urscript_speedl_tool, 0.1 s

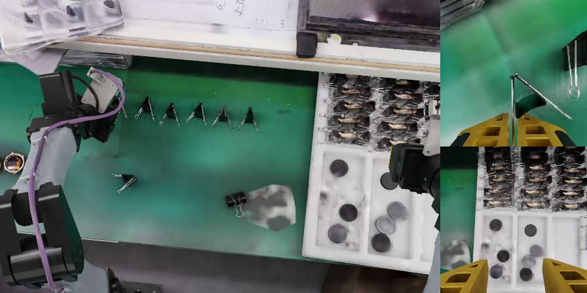R 307 732 188, 6 86 50, 100 -1 -10, 38. L -243 1000 359, 26 84 47, 87 2 -50, 2. Camera 1046, 0 96 27, 100 0 0

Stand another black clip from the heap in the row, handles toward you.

speedl(in_tool([0.000, 0.000, 0.000, 0.00, 0.00, 0.00]), a=5) # right
rq_move(150) # right
speedl(in_tool([-0.015, 0.015, 0.006, -0.04, -0.08, -0.02]), a=5) # left
rq_move(255) # left
